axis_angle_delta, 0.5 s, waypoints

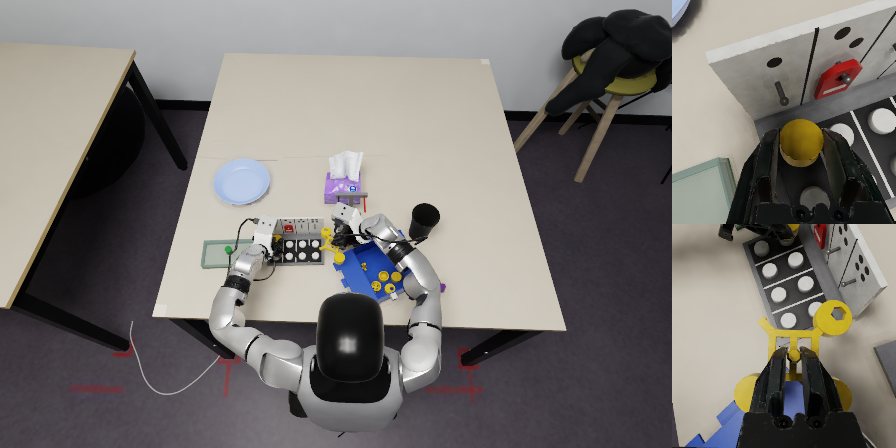R 359 39 119, 12 66 -75, 94 -31 -12, 9. L 399 214 44, 70 -23 -68, -30 -95 1, 29. Camera -117 40 1077, 48 0 -87, 2 -100 1

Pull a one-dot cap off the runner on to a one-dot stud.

right position: 0.0 0.0 0.0; rotation: 0.11 -0.90 0.43 0.2; gripper: 0.0
left position: 0.2 0.0 -1.0; rotation: 0.08 0.27 -0.96 0.5; gripper: 0.0
